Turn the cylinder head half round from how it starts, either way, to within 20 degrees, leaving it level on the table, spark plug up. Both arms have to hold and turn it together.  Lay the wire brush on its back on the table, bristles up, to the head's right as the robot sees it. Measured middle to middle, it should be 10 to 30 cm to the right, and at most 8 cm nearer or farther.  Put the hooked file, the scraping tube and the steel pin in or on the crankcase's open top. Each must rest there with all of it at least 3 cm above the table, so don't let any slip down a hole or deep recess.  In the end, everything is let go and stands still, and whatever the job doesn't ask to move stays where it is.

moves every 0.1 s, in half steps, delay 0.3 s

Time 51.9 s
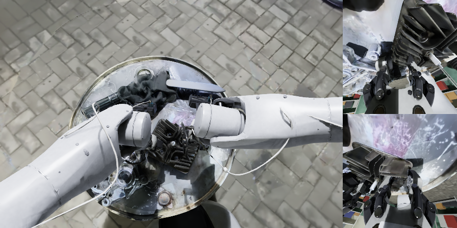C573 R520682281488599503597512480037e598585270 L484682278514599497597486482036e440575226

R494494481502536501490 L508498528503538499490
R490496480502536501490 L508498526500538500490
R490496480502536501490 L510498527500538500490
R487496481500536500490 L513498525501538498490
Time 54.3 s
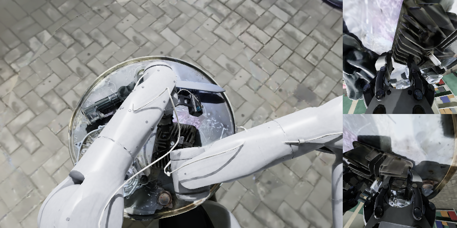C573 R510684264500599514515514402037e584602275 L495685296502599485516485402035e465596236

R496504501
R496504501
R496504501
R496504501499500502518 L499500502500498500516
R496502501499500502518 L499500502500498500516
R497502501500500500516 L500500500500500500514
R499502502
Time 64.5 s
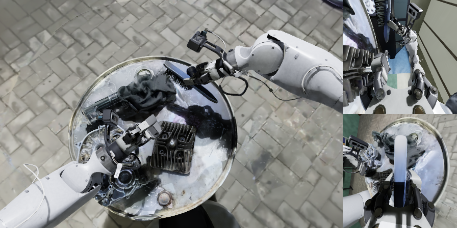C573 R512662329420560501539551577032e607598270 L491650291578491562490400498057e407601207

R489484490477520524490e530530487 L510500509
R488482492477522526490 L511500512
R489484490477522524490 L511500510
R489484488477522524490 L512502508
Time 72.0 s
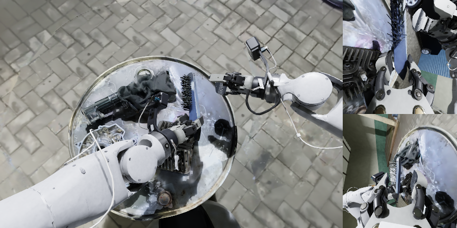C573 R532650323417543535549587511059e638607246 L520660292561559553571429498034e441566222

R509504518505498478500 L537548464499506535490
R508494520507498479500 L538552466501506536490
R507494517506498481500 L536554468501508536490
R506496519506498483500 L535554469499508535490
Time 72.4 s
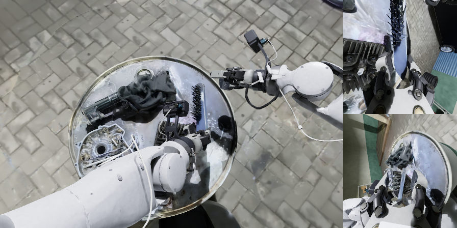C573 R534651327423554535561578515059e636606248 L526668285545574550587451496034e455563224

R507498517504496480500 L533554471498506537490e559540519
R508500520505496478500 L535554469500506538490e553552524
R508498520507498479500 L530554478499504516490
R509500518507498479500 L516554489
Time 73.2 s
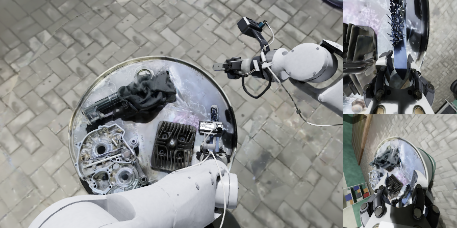C573 R538651334441572537580555522059e630601254 L535689276517586548598486489034e474575231

R508500520507498479500e480494517 L498486499500500500511e471510505
R507500517507498479500e480496517 L496470501e463504503
R506500515503498484500 L502450492
R504502512502498486500 L500434487
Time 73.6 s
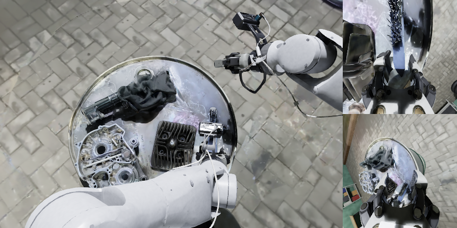C573 R541651338452579539588541525059e627599258 L535689277517586548599486490046e470578232

R504500512504498487500 L499424489
R503500505502498492500 L498452493
R504500508501500492500 L477462493
R507502511502500488500 L453458489
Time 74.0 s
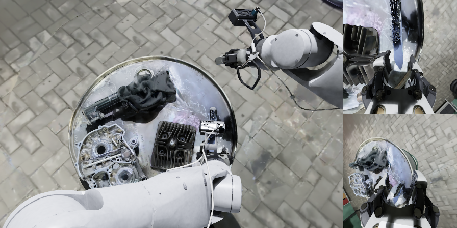C573 R542651340460582540591531528059e624597260 L535677275518586548598485490046e464574231

R504500512504498487500 L446448491
R506500513505498485500 L442456491501504503500e463442460
R506502513503498484500 L435464491501506504500e464442457
R506500513502498486500 L429466493502506507500
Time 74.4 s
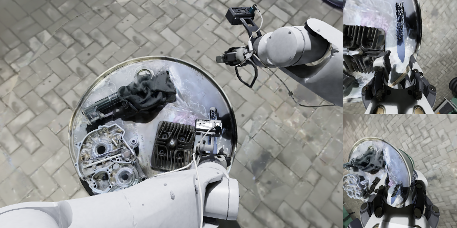C573 R543652342466584541593523529059e621596262 L529669273518586548598485490046e458566227

R506500513502498486500 L430470494503506505500
R505500510504498487500 L429474493503508505500
R503500509504498489500 L431478492501506504500
R504500508501500492500 L449484494501504504500
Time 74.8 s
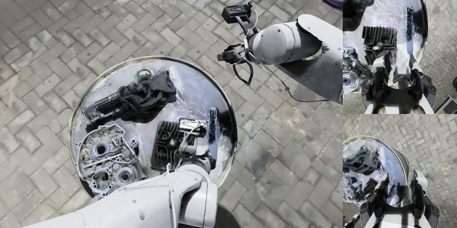C573 R545652345474587543594513530059e618593263 L516662271518586548598488485046e449557219

R504500508502500492500 L459486497501504504500
R504500508502498492500 L461488496
R503502505502498492500 L463488496501502503500
R503500505 L472492495
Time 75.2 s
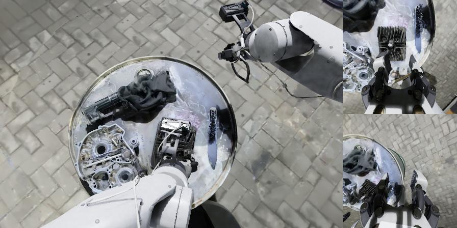C573 R546652346480587544595506531059e615592265 L506658270518586547598491480046e442552212

R501500503501500496500 L478492497499502502500
R503500503 L480494498
R501500503499500496500 L484496499499502502500
R503502503 L484498497
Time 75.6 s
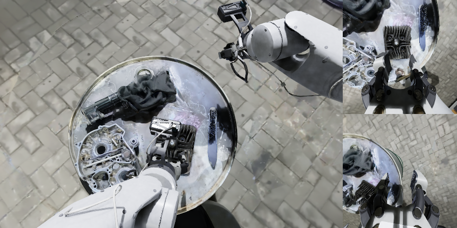C573 R546652347483588545595502532059e614591265 L500656269517586547597492479046e439550208

R499500502501498496500 L486496498502502501500
R501500503 L486496498
L489498496
L492498498
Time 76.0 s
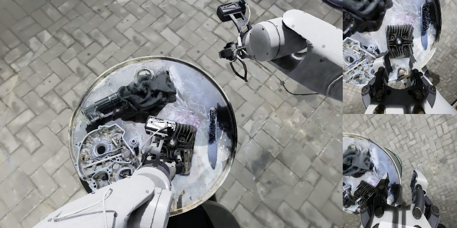C573 R547652348485588545595500532059e613590266 L498655269517586547597493477046e437549206

L497500497
hold
hold
hold
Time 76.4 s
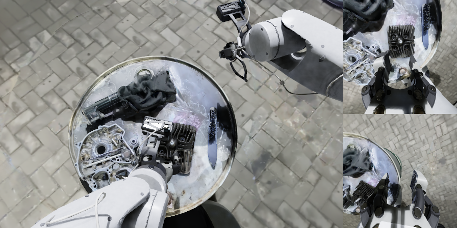C573 R547652348485588545595500532059e613590266 L496654269518586548597493477046e436549205

hold
hold
hold
hold
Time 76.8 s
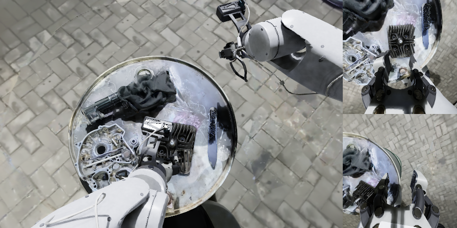C573 R546652348485588545595499532059e613590266 L496655269518586548597493477046e436549205

hold
hold
hold
hold
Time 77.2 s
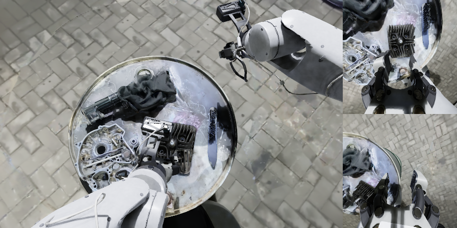C573 R547652348485588545595499532059e613590266 L496655269518586548597493477046e436549204

hold
hold
hold
hold
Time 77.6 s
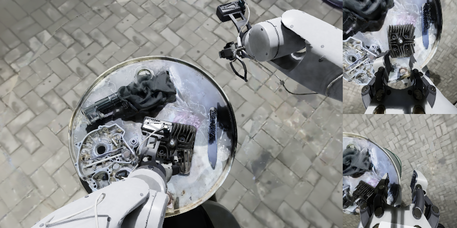C573 R547652348485588545595499532059e613590266 L496655269518586548597493477046e436549204

done
